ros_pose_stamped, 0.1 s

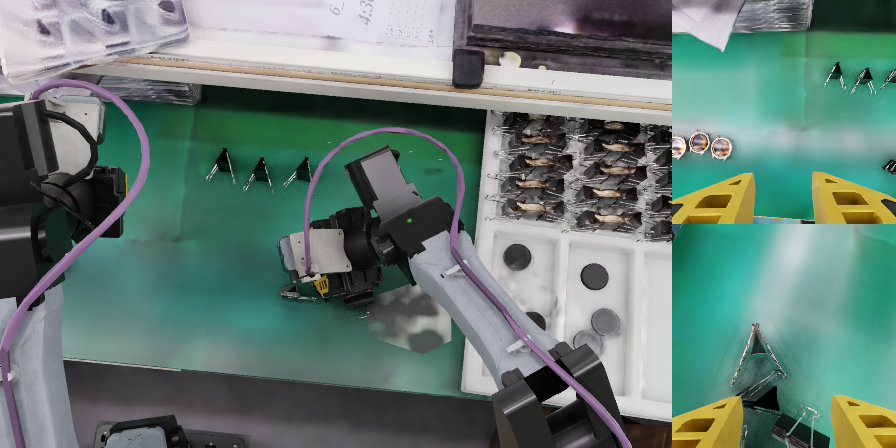R 266 54 96, -10 61 -79, 94 32 13, 41. L 280 289 306, 49 7 -87, 6 -100 -5, 25. Camera 57 10 1046, 27 3 -96, 10 -100 0
right_pose: {position: {x: 0.2665, y: 0.0537, z: 0.0958}, orientation: {x: -0.531, y: -0.783, z: -0.237, w: 0.222}}
right_gripper: {position: 0.0413}
left_pose: {position: {x: 0.2803, y: 0.2887, z: 0.3065}, orientation: {x: -0.966, y: -0.023, z: -0.254, w: 0.032}}
left_gripper: {position: 0.0253}

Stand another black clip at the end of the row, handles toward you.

right_pose: {position: {x: 0.2566, y: 0.0610, z: 0.0858}, orientation: {x: -0.514, y: -0.792, z: -0.215, w: 0.249}}
right_gripper: {position: 0.0402}
left_pose: {position: {x: 0.2738, y: 0.2734, z: 0.3093}, orientation: {x: -0.967, y: 0.008, z: -0.254, w: 0.006}}
left_gripper: {position: 0.0263}
